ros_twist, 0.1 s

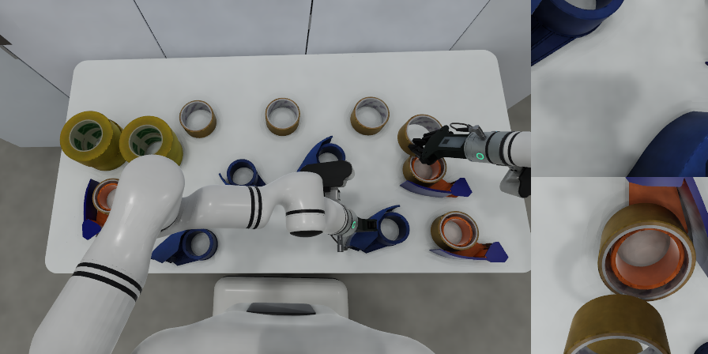R 415 -287 119, 33 42 -84, -79 61 0, 6. L 235 -168 73, 0 -45 -89, 0 -89 45, 0. Camera 159 17 849, 24 4 -97, 1 -100 -4

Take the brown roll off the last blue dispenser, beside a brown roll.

right_twist: {linear: {x: 0.138, y: -0.009, z: -0.030}, angular: {x: 0.01, y: 0.01, z: -0.51}}
right_gripper: {position: 0.000}
left_twist: {linear: {x: 0.000, y: 0.000, z: 0.000}, angular: {x: 0.00, y: 0.00, z: 0.00}}
left_gripper: {position: 0.000}
